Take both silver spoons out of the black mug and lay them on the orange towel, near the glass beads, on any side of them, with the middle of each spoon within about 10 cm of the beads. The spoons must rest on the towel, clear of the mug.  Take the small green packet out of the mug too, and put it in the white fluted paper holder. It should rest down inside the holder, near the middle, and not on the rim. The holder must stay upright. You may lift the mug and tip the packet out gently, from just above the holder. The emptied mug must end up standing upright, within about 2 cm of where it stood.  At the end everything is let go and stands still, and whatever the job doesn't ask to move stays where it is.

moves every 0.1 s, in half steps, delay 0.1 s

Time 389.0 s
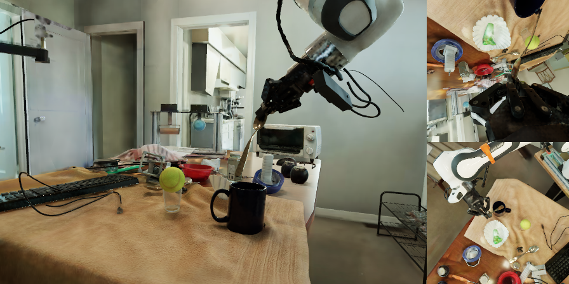C506 R528503422440567544425471440008e470441331

R504498501
R505498503
R505498503
R478490502500490494491
R453484503500480487491
R430478504500470479491
R416474498498462473491
R408472494499460469491
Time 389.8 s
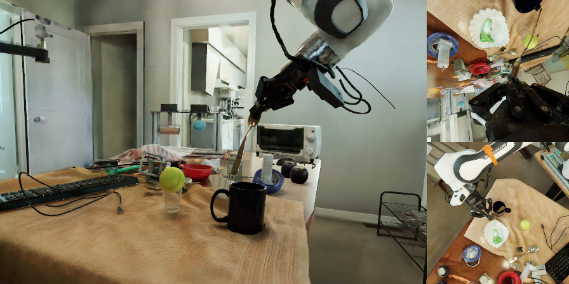C506 R523501424438567540429474435008e468439332

R409474489499460467491
R411480487500460465491
R412486484500460465491
R412492484502458464491
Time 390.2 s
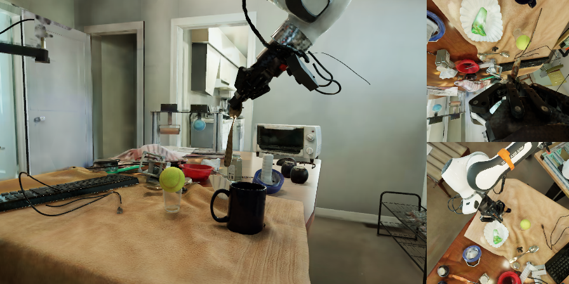C506 R510496426440575528440481422008e460428333

R413498486501456462491
R413506486501454462491
R413512488501452460491
R423516487501454462491
